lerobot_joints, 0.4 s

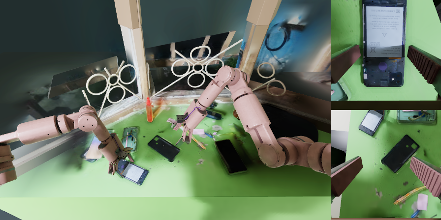R joints -40 102 101 -65 19 106 -74, 495 -43 161, -4 44 -90, 100 9 0, 80. L joints -125 -76 144 -85 -56 76 53, 428 179 11, -15 -32 -94, -91 42 0, 80. Torso joints 14. Base. Camera 59 1 699, 75 0 -66, 0 -100 0
{"right_j1.pos": -39.6, "right_j2.pos": 101.8, "right_j3.pos": 101.2, "right_j4.pos": -64.7, "right_j5.pos": 18.9, "right_j6.pos": 106.1, "right_j7.pos": -74.3, "right_grip.pos": 98, "left_j1.pos": -125.4, "left_j2.pos": -75.7, "left_j3.pos": 144.1, "left_j4.pos": -85.4, "left_j5.pos": -56.5, "left_j6.pos": 75.6, "left_j7.pos": 52.9, "left_grip.pos": 98, "t1.pos": 14.2, "forward.pos": 0.0, "left.pos": 0.0, "turn_left.pos": 0.0}

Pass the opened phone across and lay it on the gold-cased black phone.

{"right_j1.pos": -39.6, "right_j2.pos": 101.8, "right_j3.pos": 101.2, "right_j4.pos": -64.7, "right_j5.pos": 18.9, "right_j6.pos": 106.1, "right_j7.pos": -74.3, "right_grip.pos": 100, "left_j1.pos": -124.7, "left_j2.pos": -76.3, "left_j3.pos": 143.2, "left_j4.pos": -85.6, "left_j5.pos": -55.3, "left_j6.pos": 76.3, "left_j7.pos": 53.2, "left_grip.pos": 37, "t1.pos": 14.2, "forward.pos": 0.0, "left.pos": 0.0, "turn_left.pos": 0.0}
